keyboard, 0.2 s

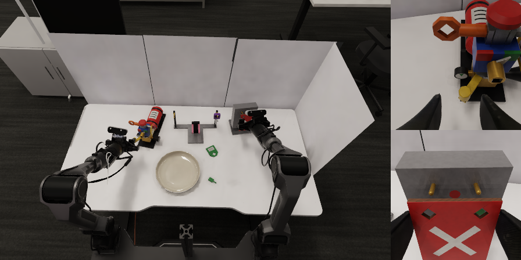R 266 885 658, -12 51 85, 99 3 13, 78. L -292 901 545, 15 64 75, 98 1 -21, 35. Camera 1028, 1 83 55, 100 -1 0

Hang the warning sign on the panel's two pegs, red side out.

R> x6 L> x1
